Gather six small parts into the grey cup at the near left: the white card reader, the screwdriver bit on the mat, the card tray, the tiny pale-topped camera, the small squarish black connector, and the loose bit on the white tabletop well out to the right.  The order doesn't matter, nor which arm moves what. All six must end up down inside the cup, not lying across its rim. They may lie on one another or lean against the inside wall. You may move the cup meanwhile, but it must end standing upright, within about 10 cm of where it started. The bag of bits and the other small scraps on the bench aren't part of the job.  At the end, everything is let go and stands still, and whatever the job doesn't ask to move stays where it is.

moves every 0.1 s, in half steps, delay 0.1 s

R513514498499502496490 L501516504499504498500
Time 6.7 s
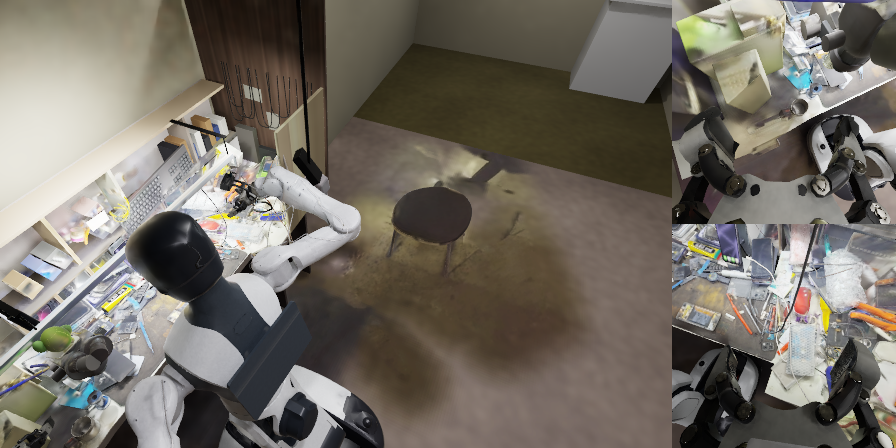C549 R395767508420559511513499599121e511738457 L308761300448560560576499565120e412751245

R525528495498504489490 L501534512496508498500
R555560489496510476467 L502570525494516494486
R578586484495514467472 L506598537490522492486
R592600479493514461460 L509618545489526491479
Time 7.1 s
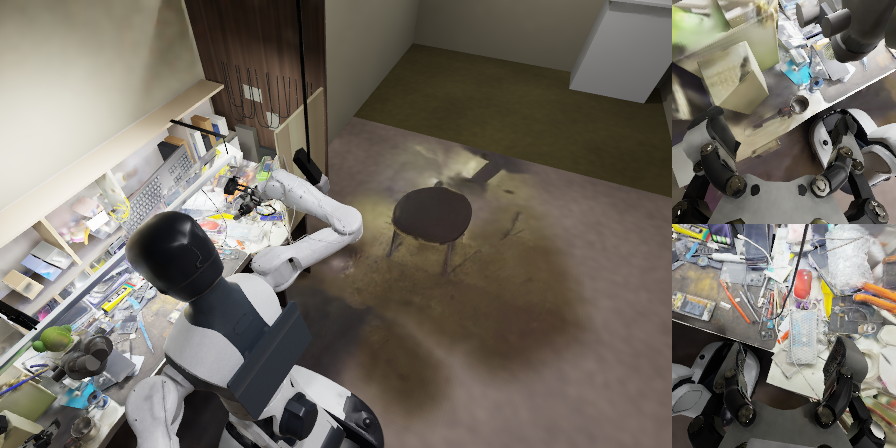C549 R402775507428568513517499599095e512736453 L308771302454564561580501560112e409752245

R596604479490514461467 L509624549489528491486
R594602478492516462460 L510620547489528491481
R591598477490516463466 L509614545489526491488
R567572481491510472469 L505582533493518493489
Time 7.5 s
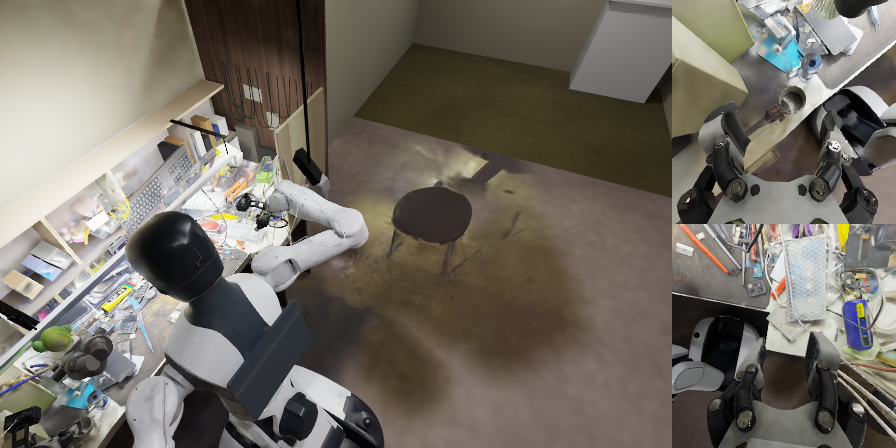C549 R421795503450585516527498596043e515730445 L309795311469572562590501543089e402754243

R545548489493506483482 L505554521497512495495
R523524494497502492492 L501524509
R508510497 L502508503
hold
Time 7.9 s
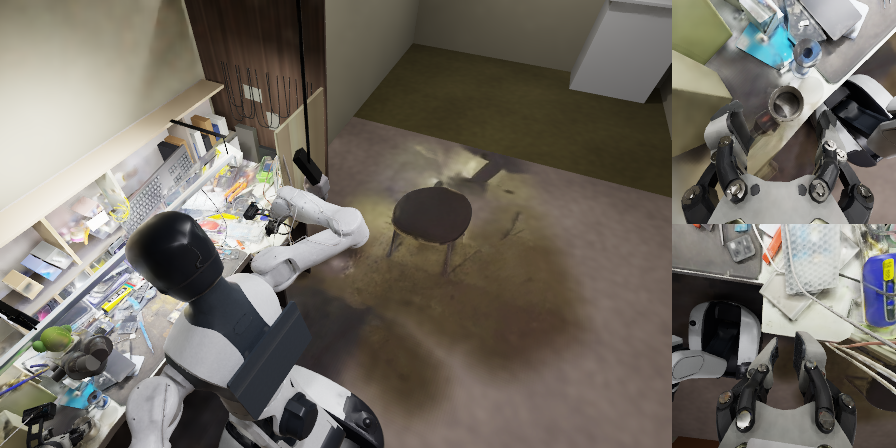C549 R429804502460590515531498595019e514728443 L309805314475575562593500537081e396755243

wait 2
R504510509507504500500 L499506503497506499500
R507518517516508499500 L499510506494510499500
R511528524525512498500 L497522514488522496495
R513536530531512499500 L498530518479534495495
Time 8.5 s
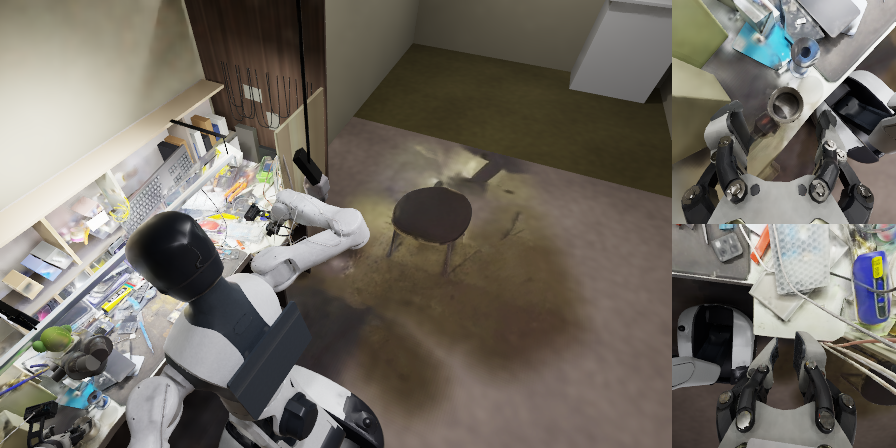C549 R430806505461589524535490593019e515728442 L309806316480576561595501531081e392755243

R512542535532512498494 L498540518479532495495
R511544538531514496494 L498546516483524497500
R500544543525512498494 L502540511493512497500
R494544548519512499500 L502528506
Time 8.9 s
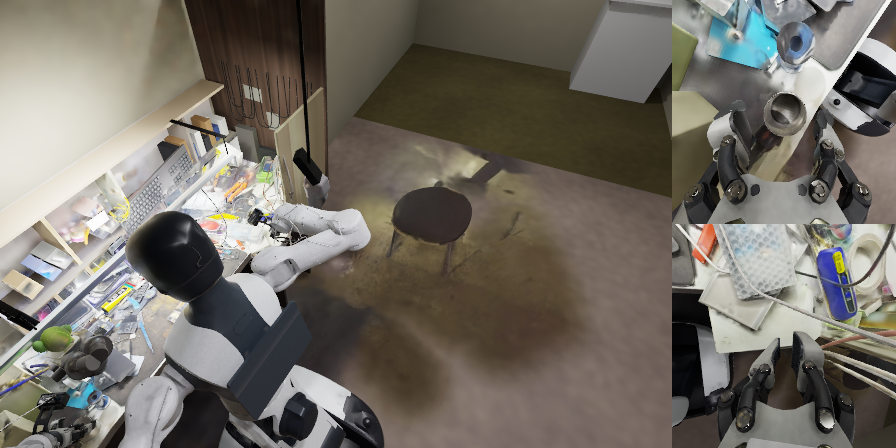C549 R433813515467581549544467584013e514729443 L309813319492584554599501512076e380752243

R492536549512510499500 L500514500499500498475
R489530544507508500500 L500504500500500500475
R490518536506506501500 L500500500500500500484
R493514522503504501500 L499502498500500500494e497488499
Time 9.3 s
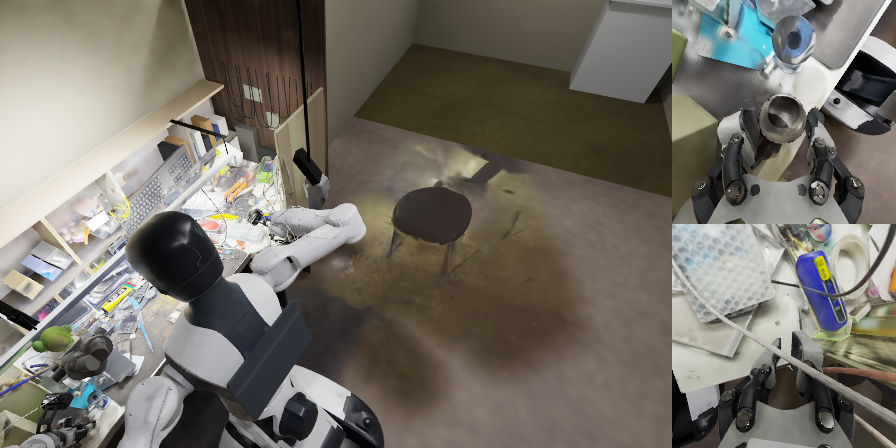C549 R432819524471576558549460577012e512733453 L309816320494584554599500511056e378752244

R496510519503502501500 L500500500500500500495e497486499
R495510518503502501500 L499502498497500499495
R498508511 L502494503500494500505
R499504503 L507486507500490500500
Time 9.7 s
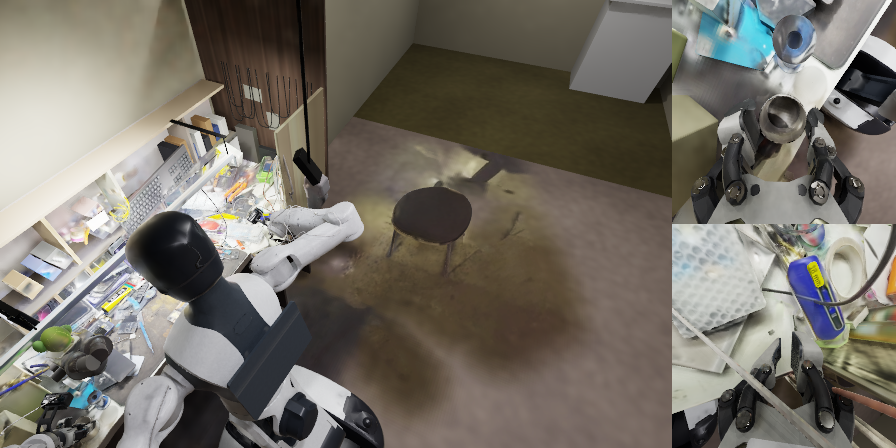C549 R431821528472574561551458575012e510734456 L309816320493584554599500512056e379750244

L522488514500474500500
L532496519500460500500
L542500520502456499500
L543498521500456500500
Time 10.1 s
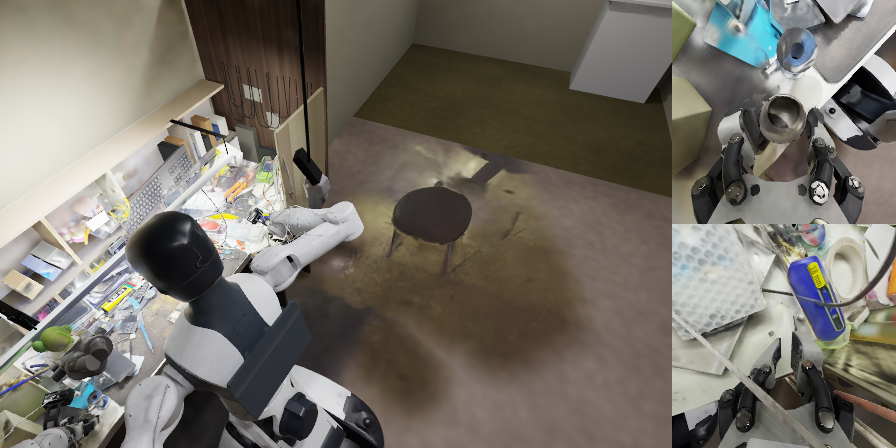C549 R431821528472574561551458575012e510735457 L312814322481584551594501534056e385751243

L532504519500470500500
L522508519502486499500
L507510507500494500500
L502508503
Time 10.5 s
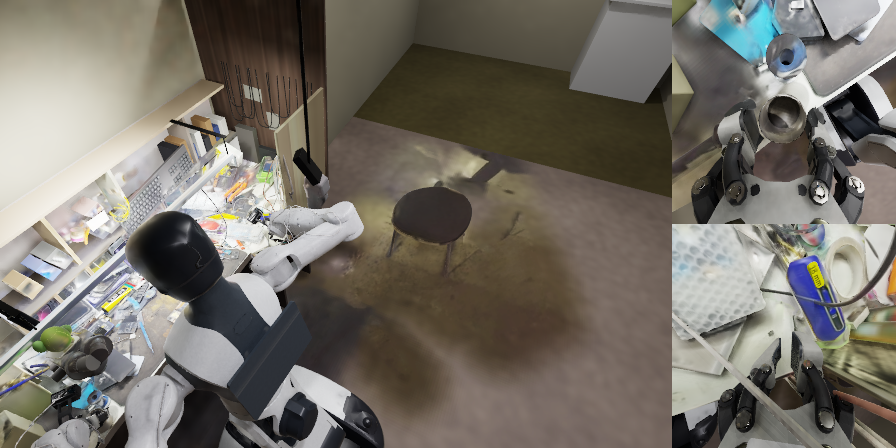C549 R431821528472574561551458575012e510735457 L317815325472584547585500552056e392751242

L500506500
hold
hold
hold
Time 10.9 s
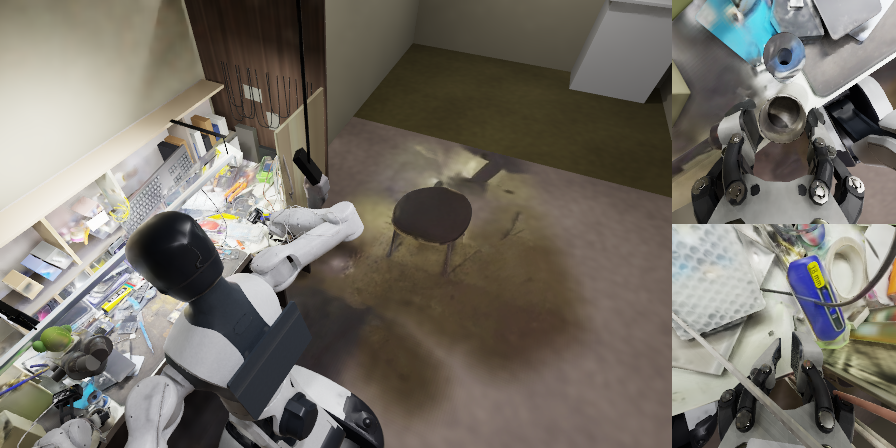C549 R431821528472574561551458575012e510735457 L318816325472584546585500552056e392751242

R507510514500490500500 L500500500500500500521
R517520529500482500500 L500500500500500500521
R523524535500488500500 L500500500500500500515
R518524531500494500500
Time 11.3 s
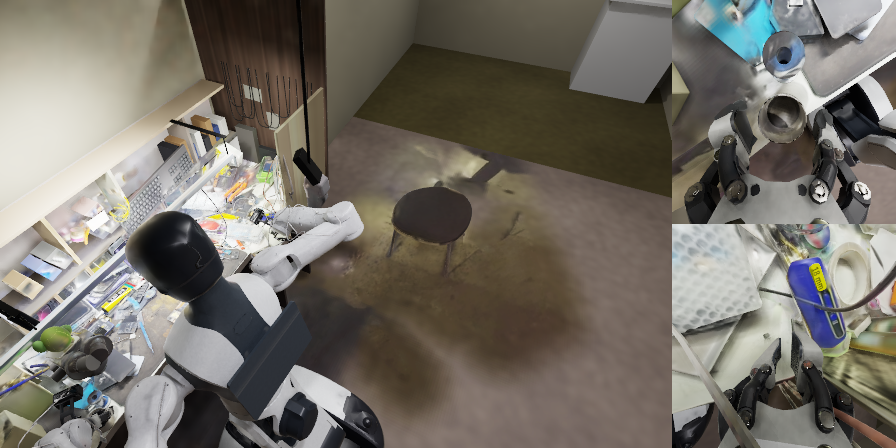C549 R432823532466574558545459579012e510734457 L318816325472584546585500552075e392751242

R507520517 L498500501506496506500
R503516508 L498500501513492508500
R499508503 L504506499524486515500
L503508501536482524500
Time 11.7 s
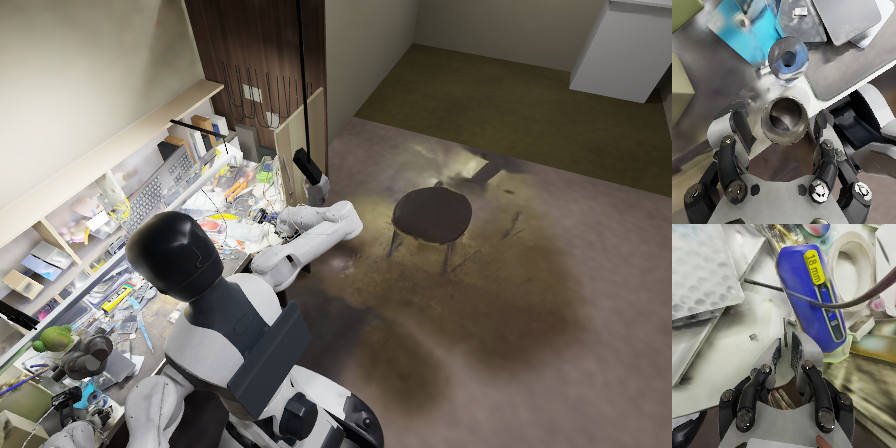C549 R433827535465574557543459580011e509735458 L316816325465579551583502556076e398752243

R501502502502500499489 L510512501542476527500
R501504502502500499489 L510512501546474529500
L508510502547474534500
R499502498 L504512499543474536500
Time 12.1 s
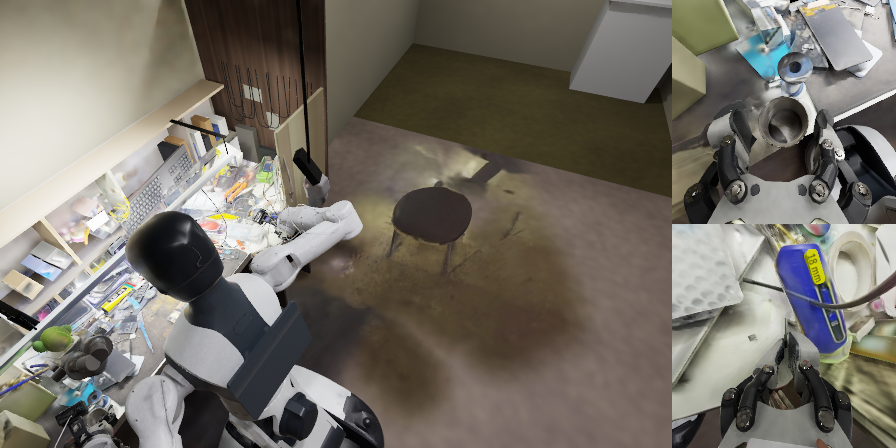C549 R433827535465574558543458580004e509735459 L316816325440550563573502568076e416757248

L503514501538478532500
L501514502535482530500
R500498493 L499510503525490522500
R504492488 L498510504516496513500
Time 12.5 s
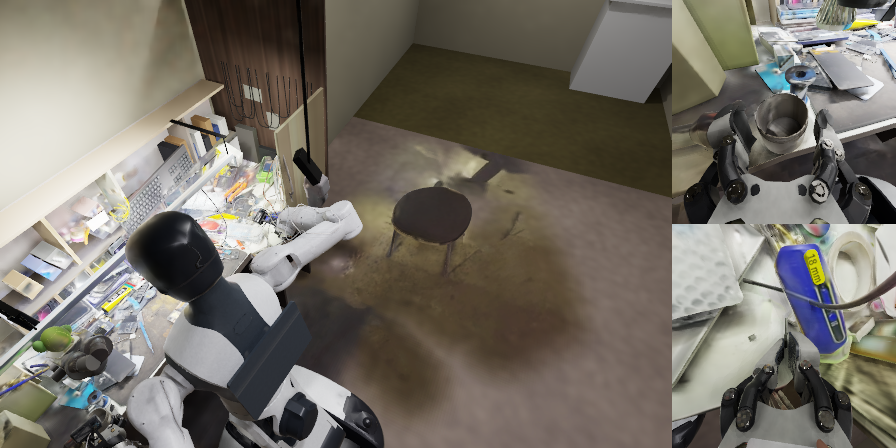C549 R433827535465574558543458580004e509735458 L317818325424517562563500578076e426767254

R503476472 L497504502507500507474
R501462458 L498504501501500502474
R496462462 L499500503500500500483
R497470473 L499500503500500500492
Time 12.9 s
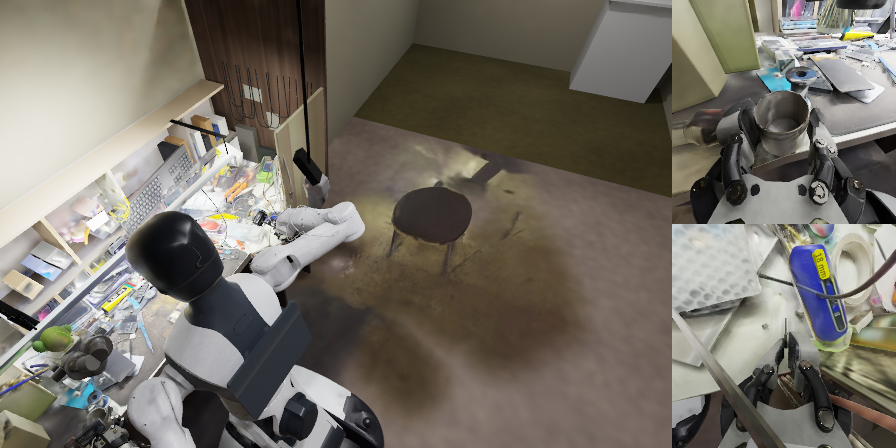C549 R434823529465574557543458580004e511733454 L316818326422511562562499578059e426771256

R497482488 L501500502500500500492
R498492497 L501500502500500500492
R498496501 L500492500
R498496501 L502484499
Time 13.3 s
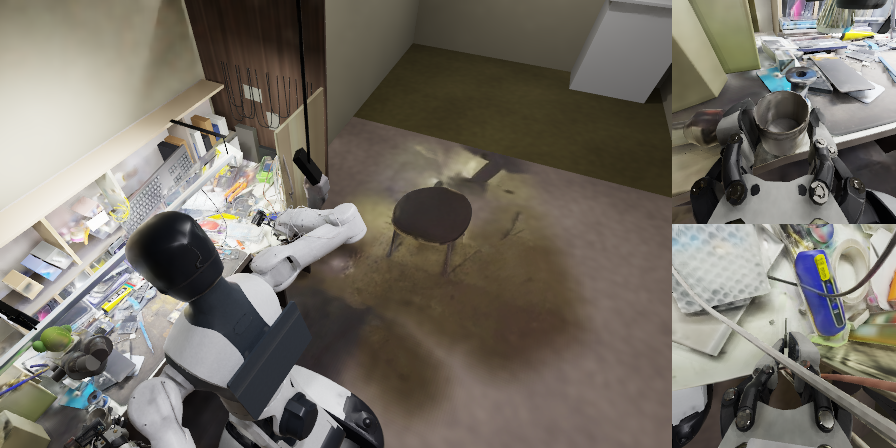C549 R434821526465574557542458580004e512731451 L316818326422511562562499578059e426771256

R498496501 L503476498
R498496501 L505478497
R499496498 L503486498
L501494497
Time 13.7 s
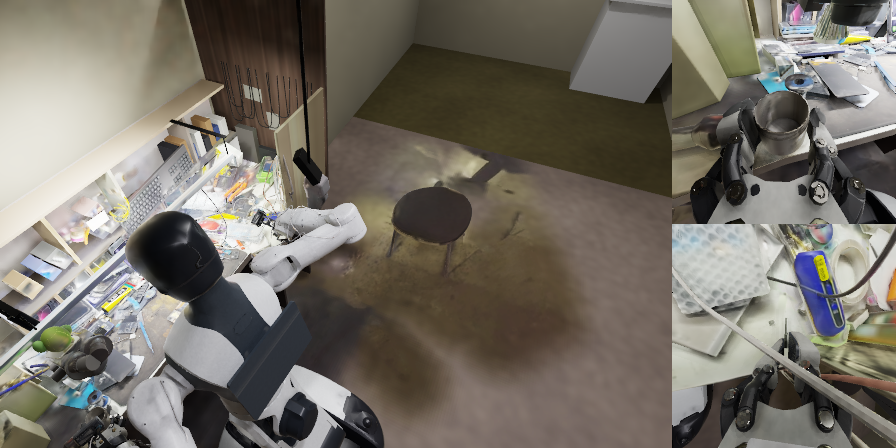C549 R433820526465574557543458580004e512731451 L317815325422511562563500578059e427769256

hold
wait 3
R500496483491496501497 L510498518502508499490
R500492464483490500497 L519496535502516499490
R494478430471480496497 L536496565501532502490
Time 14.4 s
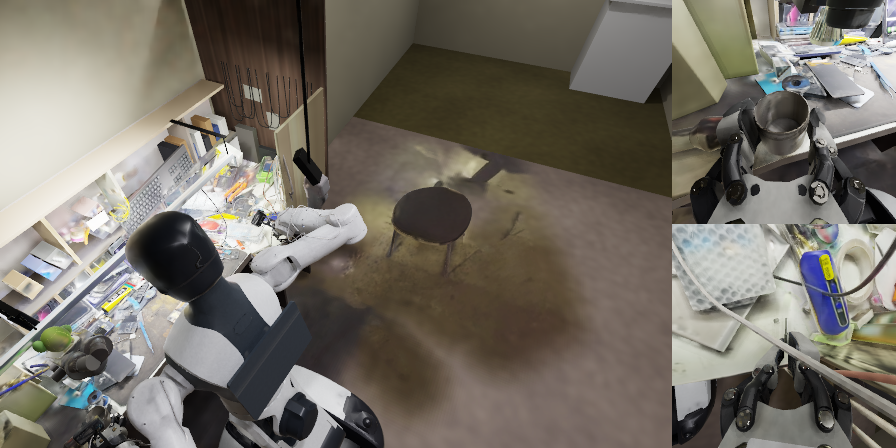C549 R433820523464576553541462583004e512730450 L318814327425511565565499576059e426768255

R485470402459472494497 L549494587501542502490
R456466399461474492497 L550494599496542505490
R429468405466476492497 L548492603493540512490
R405472402472474495497 L539488609490536521490
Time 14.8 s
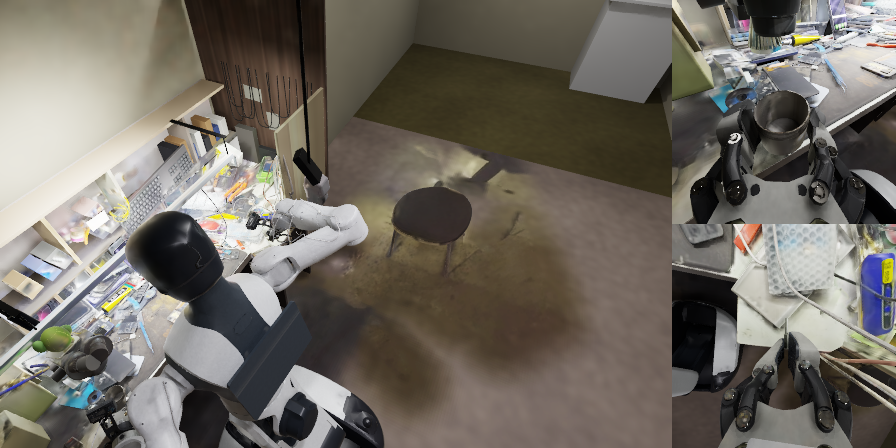C549 R428815504461589524526485596004e512728447 L327814344444511582583502556059e418769251

R400476406482474498497 L532486609486532529490
R399482404489474498497 L527482612485526539490
R400486401491474497497 L523480613487522545490
R399486399496474491497 L519480615486522548490
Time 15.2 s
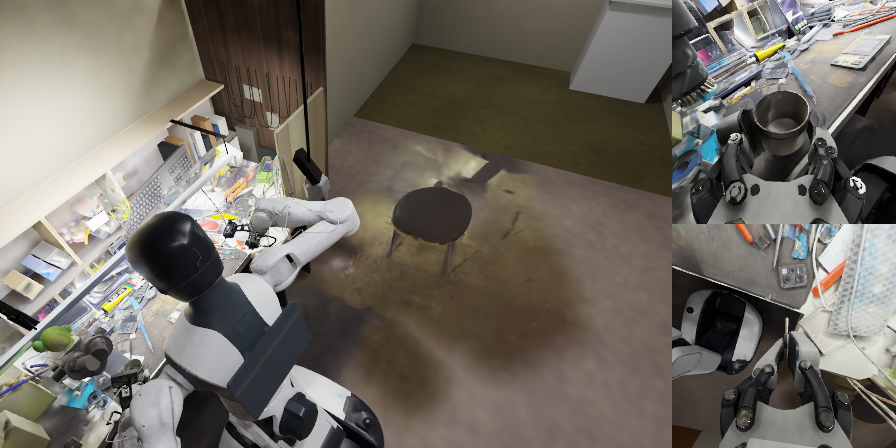C549 R409811485462592506510497599004e505733461 L333812365460511591589528536059e406778251

R399486399499474484497 L518478616486520551490
R395486395498472494497 L518478613489518551490
R392486394496474505497 L518478613491518552490
R400486394497476509497 L512484586495514539490
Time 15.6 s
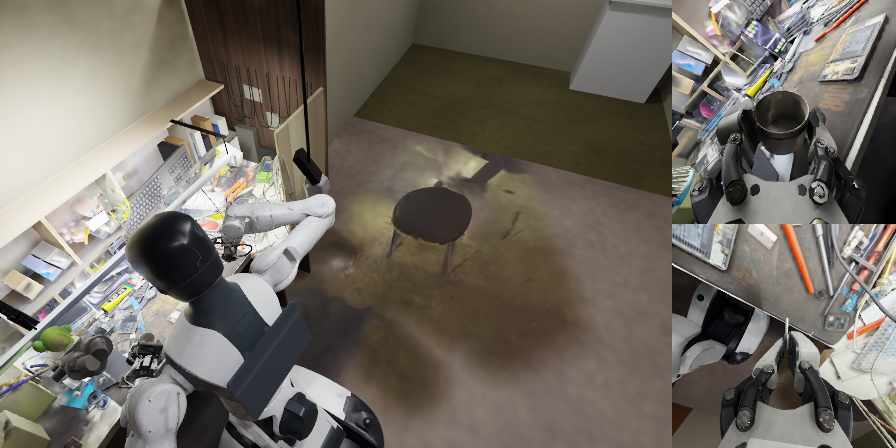C549 R389808466469595500494498600004e485751482 L337809388469508595576562520059e392791257

R404486389496476515497 L508488562498510526490
R411484386495478518497 L503496529499506513490
R418486382495480518497 L499498510
R427488378494480516497e379516502
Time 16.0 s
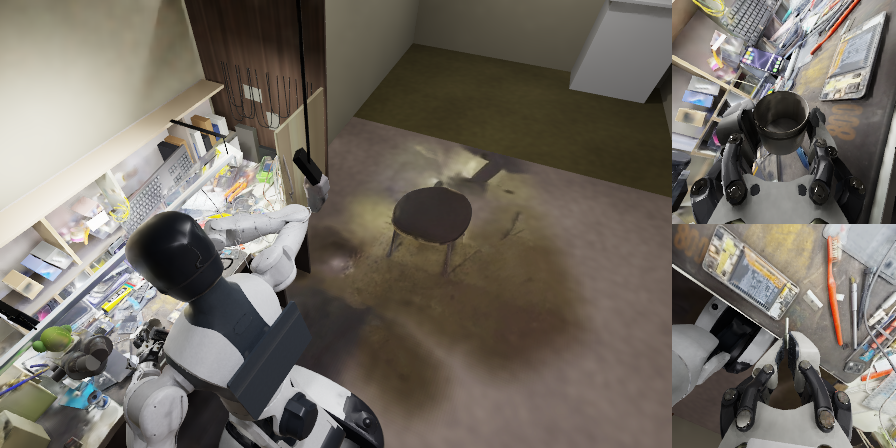C549 R371805445460591493480498598004e459770489 L338807398473505596566573514059e386799264

R435488375496482515497e381500496
R442488375497484517497
R448488369496484519497
R455490372493486522497e401492475
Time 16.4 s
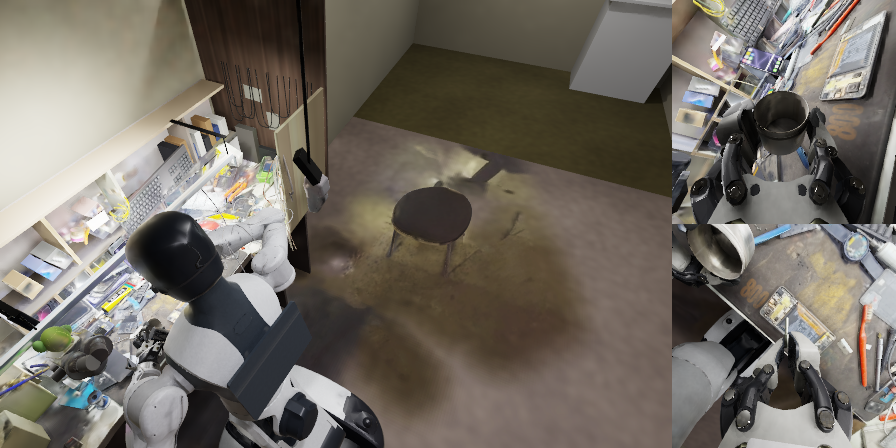C549 R357803420450586486471499596004e436773487 L338807398474505596566574514059e385799264

R458492376491488523497e412486473
R471496414495490518497
R482498437496492515497
R490500471497496507497
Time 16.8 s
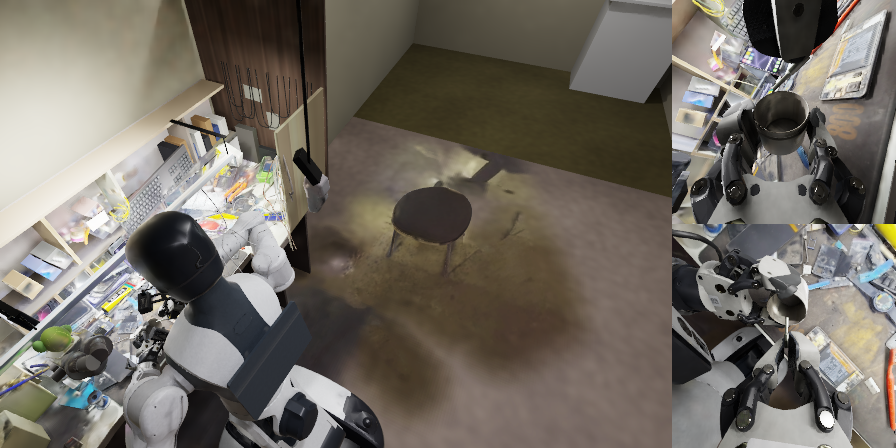C549 R349801399439576478464499593004e421772482 L338807398474505596566574514059e385799264

R500504486
R499502496
hold
hold
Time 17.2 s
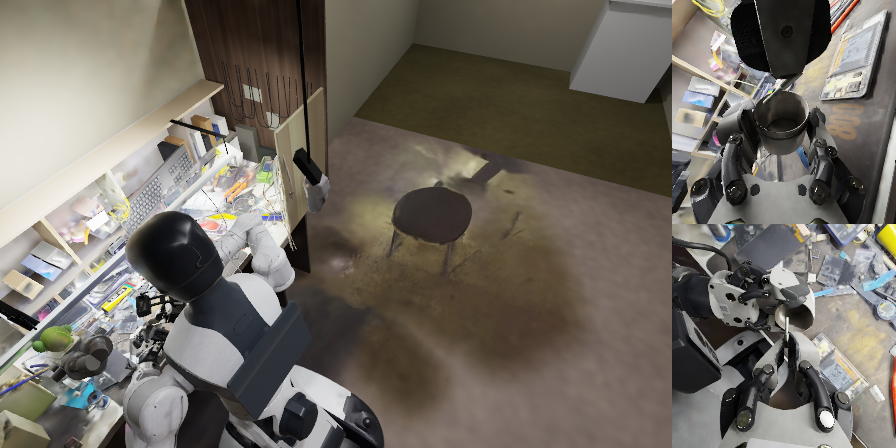C549 R348801397438575476463499593004e419773481 L338807398474505596566574514059e385799264

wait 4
R493508500499500503497
R484514498
R473522499498500504497
R463526498497500507497
R471524500
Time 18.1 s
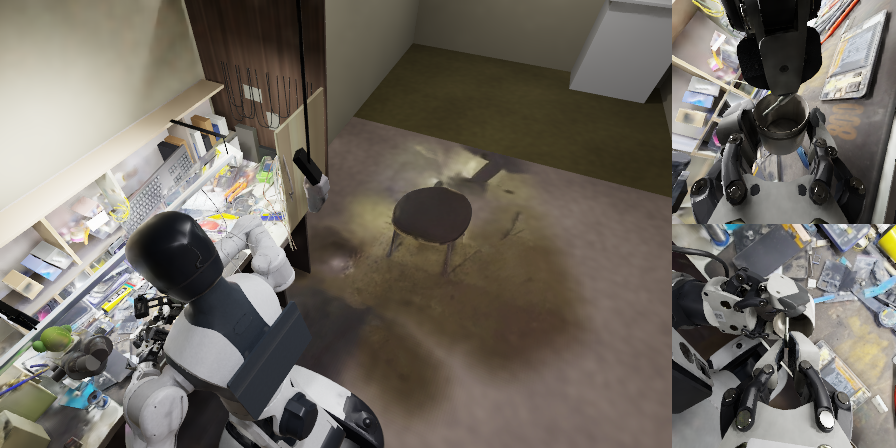C549 R344803396436573475463499593004e419775481 L338807398474505596566574514059e385799264

R483518500
R490506499499500503514
R496502501499500503508
R498500501500500500505
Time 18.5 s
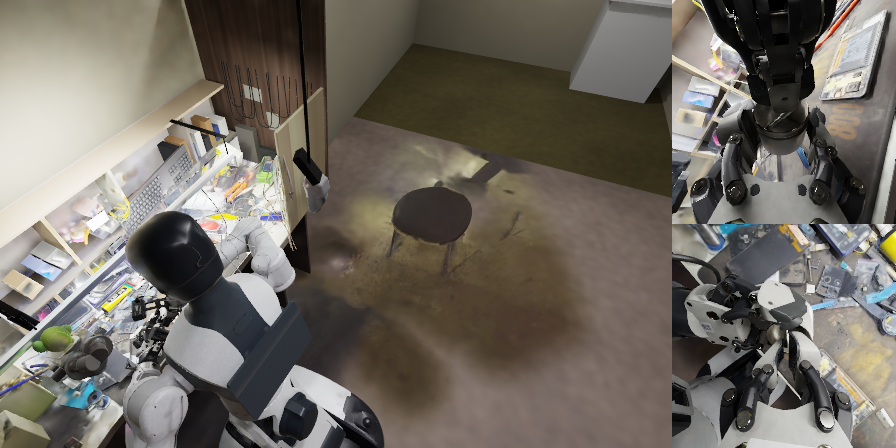C549 R341806396435572475463499593009e419778480 L338807398474505596566574514059e385799264

hold
hold
hold
hold
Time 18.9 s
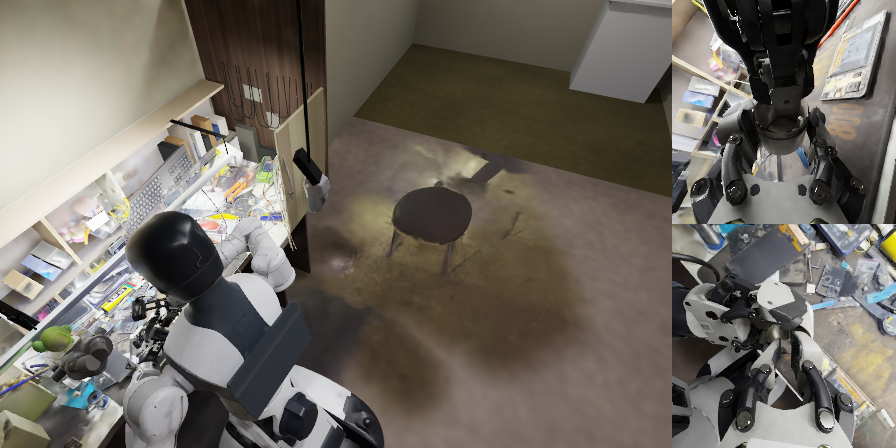C549 R341806396436572475463499593012e419777480 L338807398474505596566574514059e385799264

hold
R512488504
R526476507
R538478546504508492500
R545488585508514483500
R543496614507522478507
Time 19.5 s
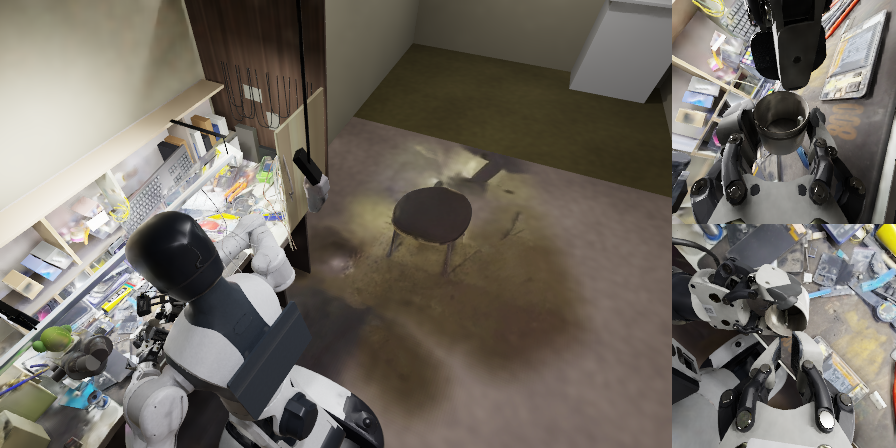C549 R347804402439576478465499594012e424774483 L338807398474505596566574514059e385799264

R542500624508526476507
R542508626504532478507e588448535
R542510626500536483500e597448529
R544516630498542487500
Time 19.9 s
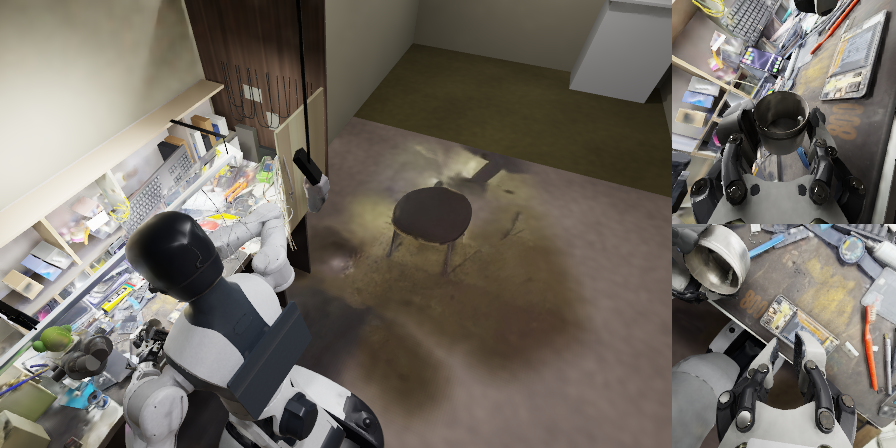C549 R357805426449586490483501599019e439767489 L338807398474505596566574514059e385799264

R544520627497544488500
R547528623494548492500
R545532621495550496500
R552540620494552494500
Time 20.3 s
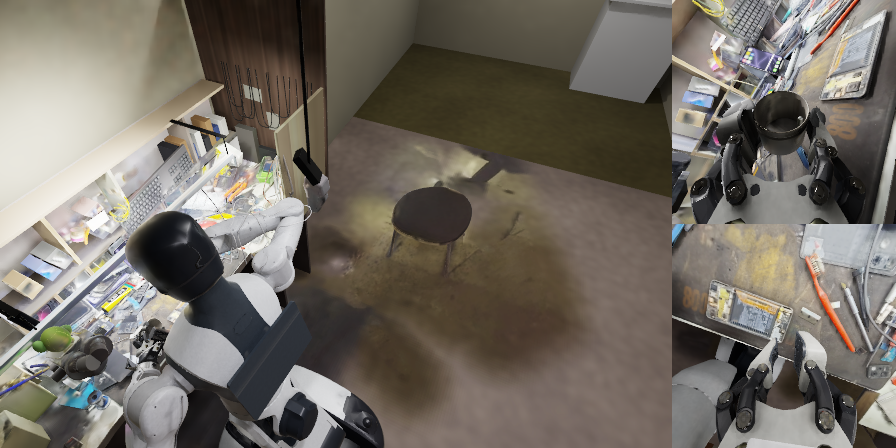C549 R366809451454589503514504599020e460762491 L338807398474505596566574514059e385799264

R552544617493554493500
R548550610494550492500
R545554602496546491500
R534546571497532492500
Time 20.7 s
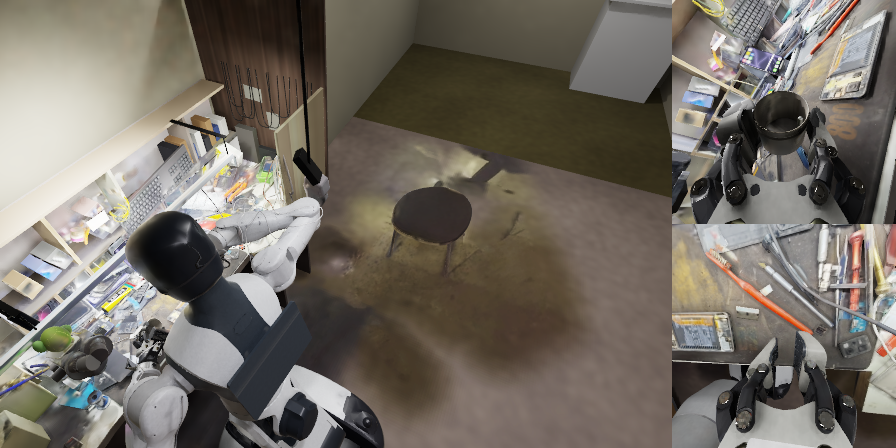C549 R375818473460591515548507587020e475759488 L338807398474505596566574514059e385799264

R524536546499520496500
R512520521501510497500
R507510507
hold
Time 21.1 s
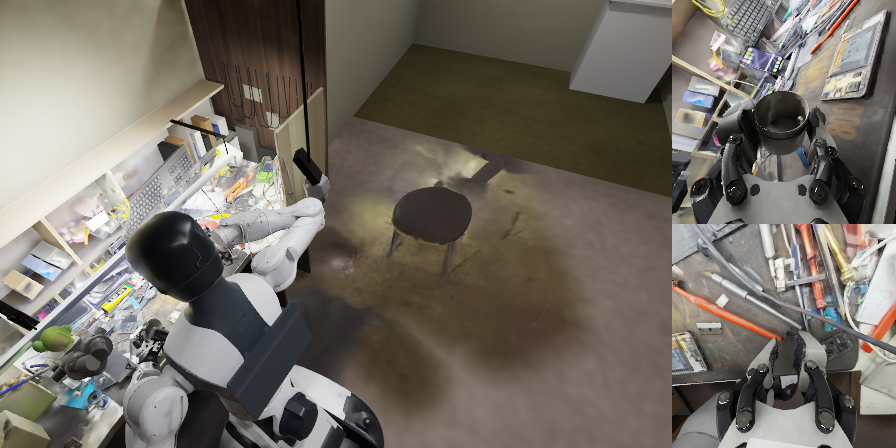C549 R379823482465592519559506581020e478758487 L338807398474505596566574514059e385799264

hold
hold
R499512506502502496500
R498520511506506494500
R498522508504506495500
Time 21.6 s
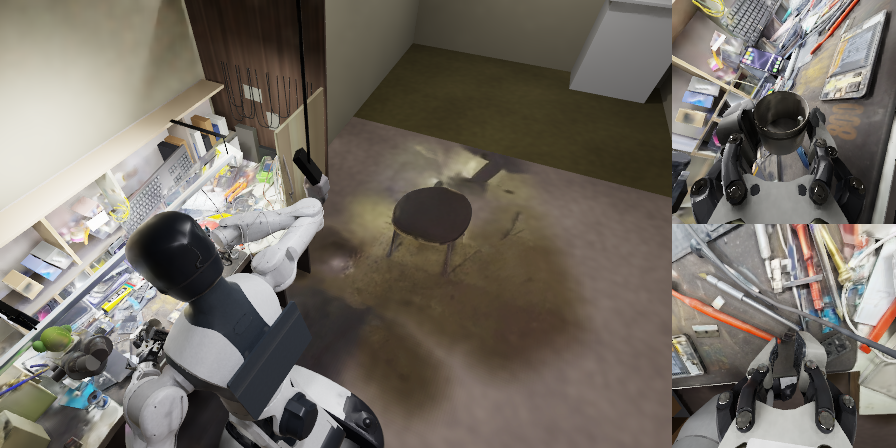C549 R379824483467592521560503580020e477759487 L338807398474505596566574514059e385799264

R499520503
R501518502
R503520498
R502514496
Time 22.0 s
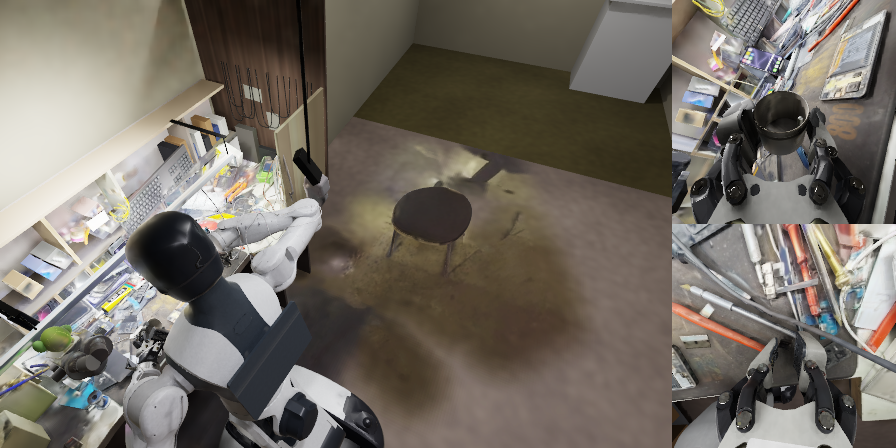C549 R378827484468592524562502578020e475760487 L338807398474505596566574514059e385799264

R502510496
R502510496499500498480
R502510496499500498480
R504508495499498498486
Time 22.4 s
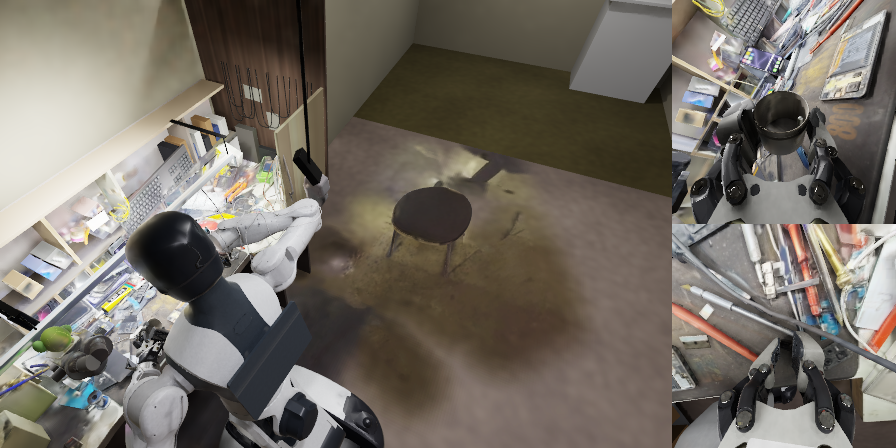C549 R378827484468592524562502578014e475760487 L338807398474505596566574514059e385799264

R504508495499498498486
R502508496499498498486
R502508496
R504508495
R502498496
R502486496
R502474492497494499490
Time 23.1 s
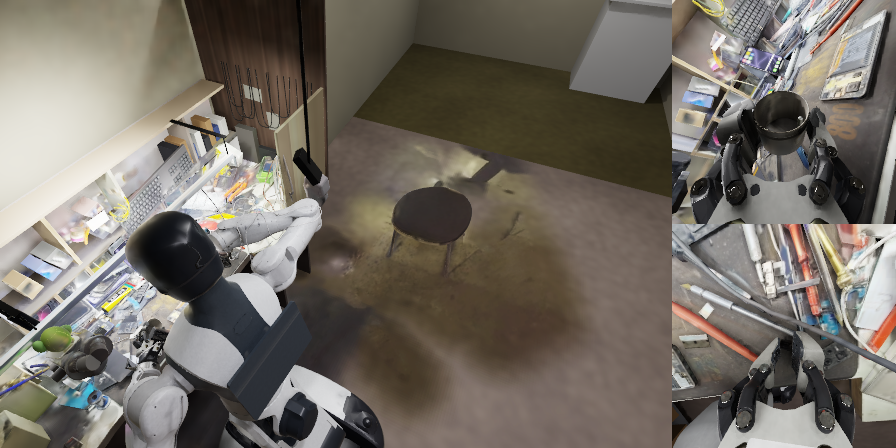C549 R378827484468592523562501579009e475760487 L338807398474505596566574514059e385799264

R498464489497488502500
R498474497499492503500
R499488503
R500500500
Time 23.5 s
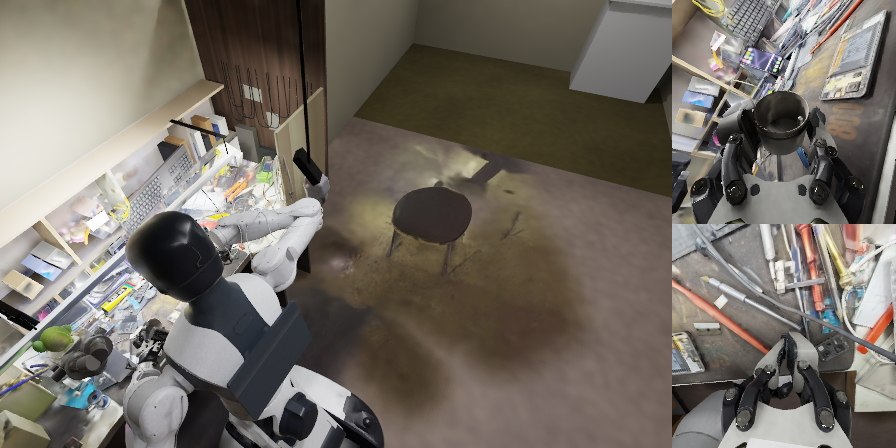C549 R378823482467592520557503582000e476759487 L338807398474505596566574514059e385799264

hold
hold
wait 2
R503506498499498491522
R505512497499496484522
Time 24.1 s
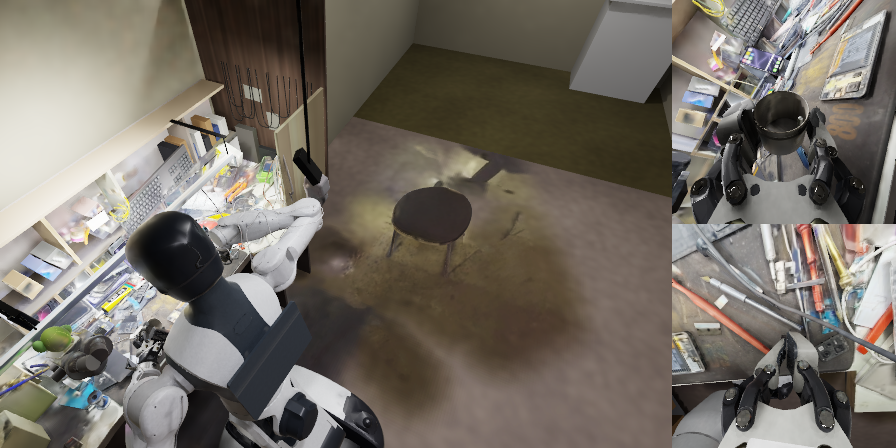C549 R379823482468593520557502582002e475759487 L338807398474505596566574514059e385799264

R501514497498496482517
R501514497499496481500
R499508498501496490500
R496500498
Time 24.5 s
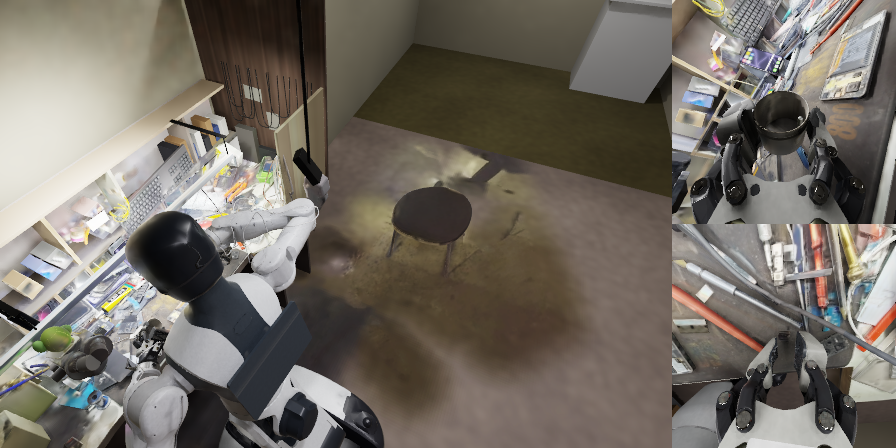C549 R380826481479596519555496584021e470761489 L338807398474505596566574514059e385799264

hold
hold
hold
R498506501498504501500
R497514502
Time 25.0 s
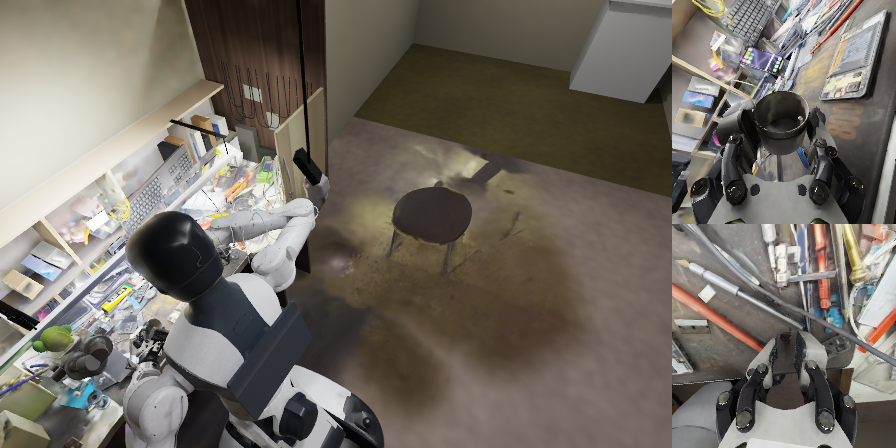C549 R379826481479596518554496584021e469762489 L338807398474505596566574514059e385799264

R499516503
R502516499
R501510497
R501506497
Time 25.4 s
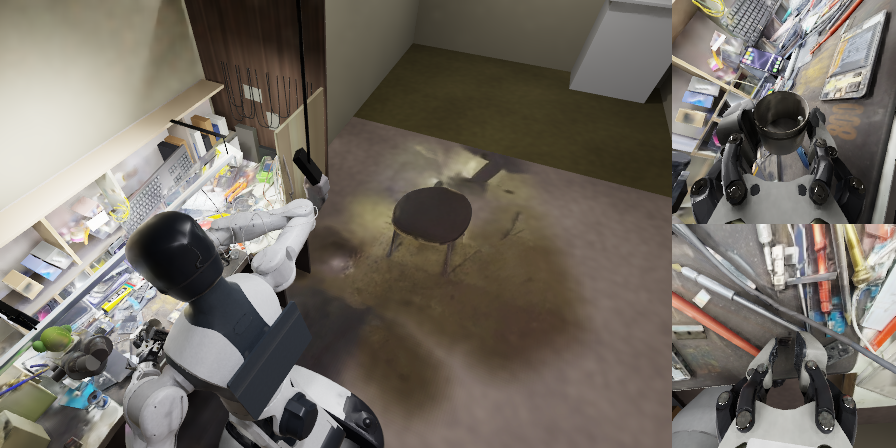C549 R379828482478596519555496583021e469762489 L338807398474505596566574514059e385799264

R501506497499502498487
R501506497499502498487
R504506499499500498492
R504504499499500498494
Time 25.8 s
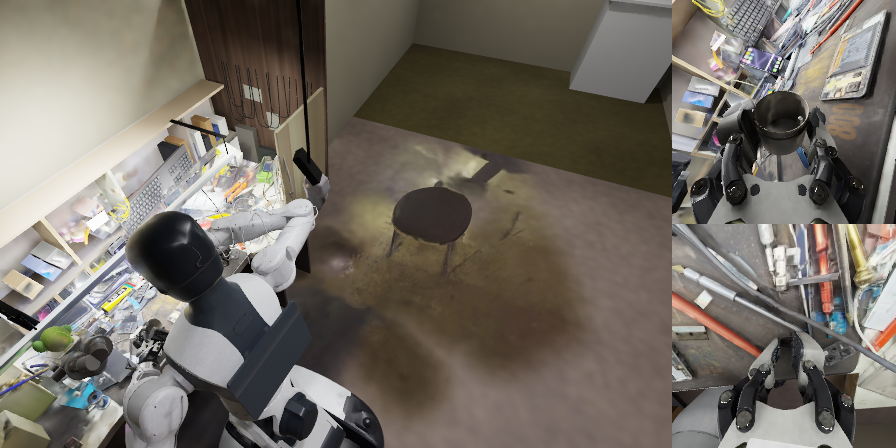C549 R379828482478596519556497583015e468762489 L338807398474505596566574514059e385799264

R503504501499500498494
R503504501499500498494
R504504499
R504504499
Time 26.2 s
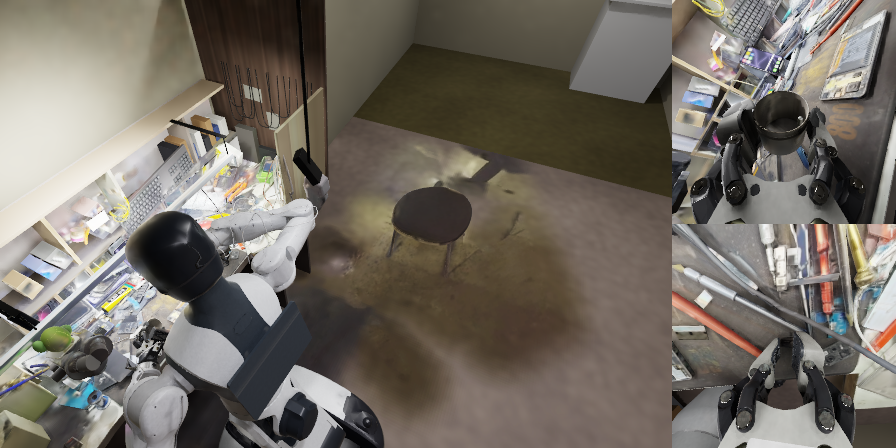C549 R379828482478596518555497583015e469762489 L338807398474505596566574514059e385799264

R503504501
R503504501
R504496499
R504486499
R508474497
R507466496
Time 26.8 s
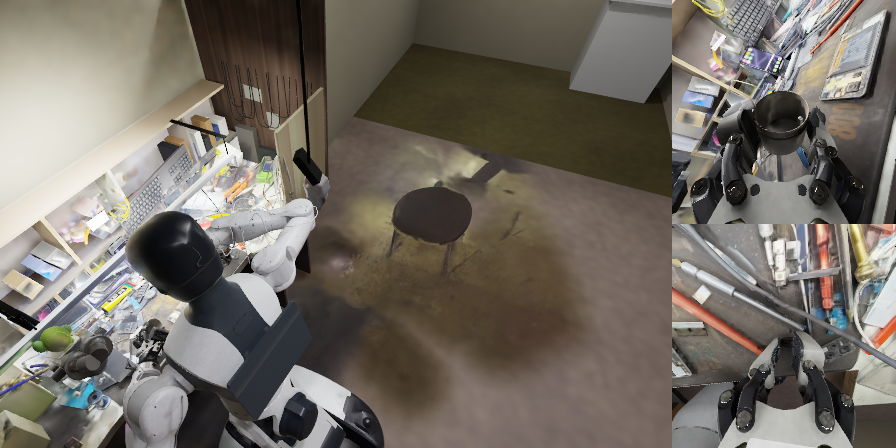C549 R380827481480596517555497583015e469762489 L338807398474505596566574514059e385799264

R502476499
R498488501
R499494503
R499496503
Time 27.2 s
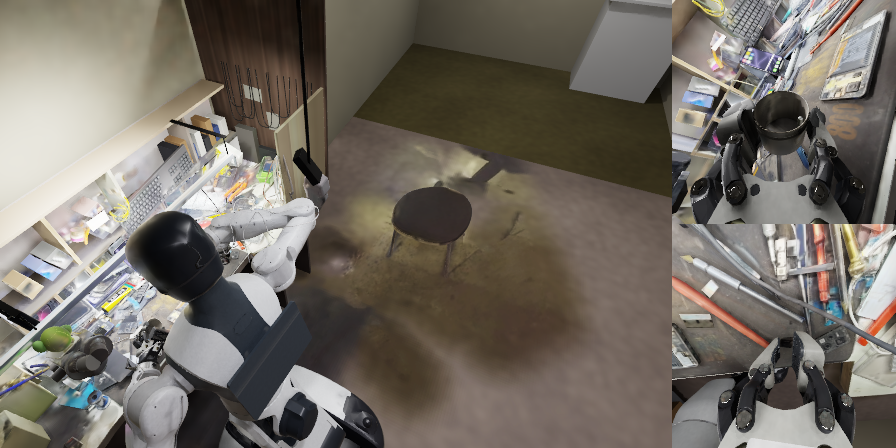C549 R381824480479596517555497583015e470761489 L338807398474505596566574514059e385799264

R498496504
R497496502
R498496501
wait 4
R502500492499496498490
R505500482498490497490
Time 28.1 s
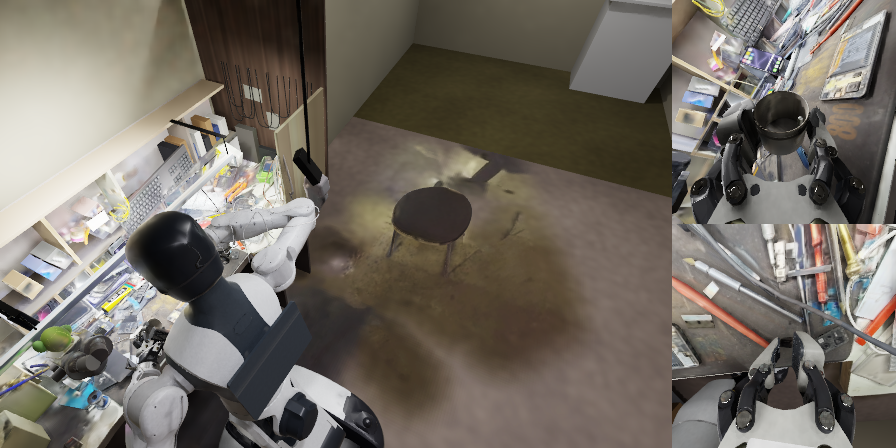C549 R381823480479596518555497583015e470761489 L338807398474505596566574514059e385799264

R510502462494476492490
R514502445491466490490
R512508436492462491490
R511514434494464492490
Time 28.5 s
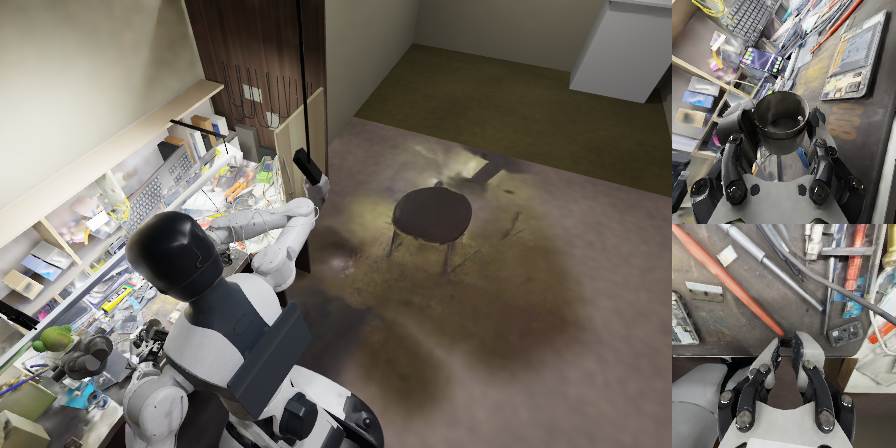C549 R382823473482598510539498592014e469761489 L338807398474505596566574514059e385799264

R508522454496476493490
R504528478498488497490
R496520501500492500490e497490502
R488510511501490502490e495488503
